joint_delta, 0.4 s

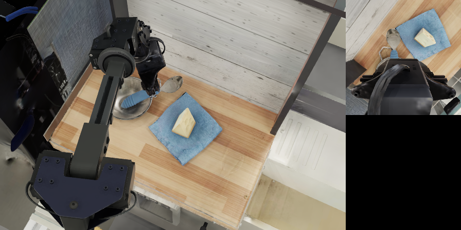R joints 20 12 7 -10 69 70, 331 91 123, 9 -13 -99, -76 -65 2, 32. Camera 3 -117 853, 36 18 -92, 45 -90 0

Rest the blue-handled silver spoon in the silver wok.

R499496498503504500500
